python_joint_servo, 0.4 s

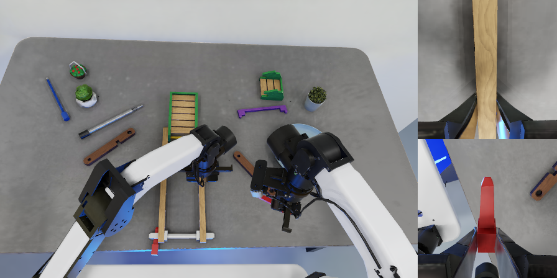R joints 26 79 80 -93 0 -48, 193 -219 191, -8 -2 -100, 95 -29 -7, 16. L joints -48 136 116 -68 -1 -49, 316 -44 17, 0 0 -100, 3 -100 0, 16. Camera 3 -1 842, 48 -7 -88, -1 -100 8
right.servo_j([0.447, 1.377, 1.404, -1.631, 0.006, -0.841])
right.gripper.move(0.016)
left.servo_j([-0.838, 2.373, 2.018, -1.188, -0.020, -0.857])
left.gripper.move(0.016)

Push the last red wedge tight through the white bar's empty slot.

right.servo_j([0.623, 1.325, 1.342, -1.663, -0.080, -0.320])
right.gripper.move(0.000)
left.gripper.move(0.000)
